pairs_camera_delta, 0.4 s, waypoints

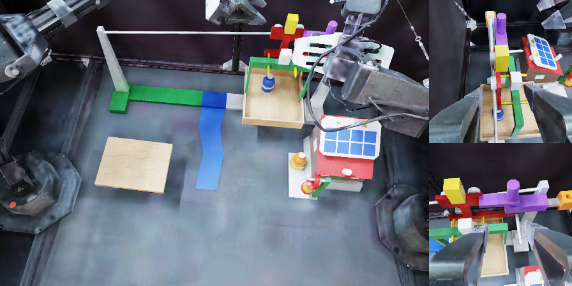R 213 -184 632, 11 -49 86, 99 14 -5, 37. L 91 -260 673, 88 28 38, -8 88 -46, 41. Camera 838, 2 -44 -90

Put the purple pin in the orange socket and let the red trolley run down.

R: position x=+22 y=-6 z=+1 rotation rx=+9.9 ry=-0.1 rz=-3.2 grip=+1 | L: position x=+8 y=+0 z=-8 rotation rx=+0.5 ry=+0.8 rz=-0.1
